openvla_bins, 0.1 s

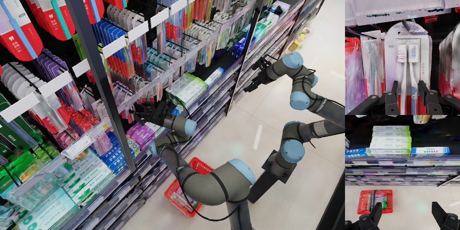R 422 -161 1308, -38 25 89, 65 -62 45, 88. L -196 -34 1169, -93 -34 14, 35 -76 54, 40. Camera 2054, 0 -58 -82

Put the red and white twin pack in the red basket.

128 128 128 128 128 128 255 131 130 126 128 133 135 1
